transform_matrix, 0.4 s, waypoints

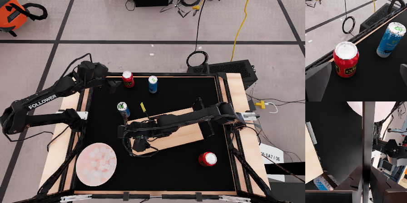R -85 142 188, 8 75 -66, -16 66 73, 7. L 208 218 217, 54 -62 -56, -71 -70 9, 80. Camera -249 6 924, 41 1 -91, 1 -100 -1
right matrix: -0.985 -0.158 0.077 -0.085 -0.048 0.662 0.748 0.142 -0.169 0.733 -0.659 0.188; gripper: 0.007
left matrix: 0.449 -0.712 0.540 0.208 -0.353 -0.696 -0.625 0.218 0.821 0.090 -0.564 0.217; gripper: 0.080

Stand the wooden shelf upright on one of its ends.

right matrix: -0.995 -0.097 0.034 -0.082 -0.007 0.399 0.917 0.129 -0.102 0.912 -0.398 0.348; gripper: 0.000
